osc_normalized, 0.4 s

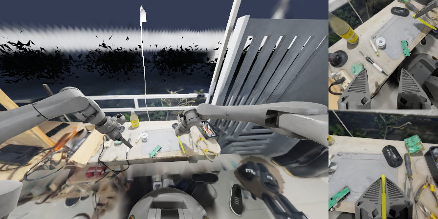R 572 -86 75, 42 8 -90, 19 -98 0, 9. L 458 296 136, 24 -20 -95, -65 -76 0, 119. Base. Camera 45 27 666, 84 1 -54, 1 -100 0

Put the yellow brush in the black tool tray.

[0.041, -0.031, 0.070, -0.002, -0.015, 0.001, 1.00, 0.000, 0.000, 0.000, 0.000, 0.000, 0.000, -0.98, 0.000, 0.000, 0.000]
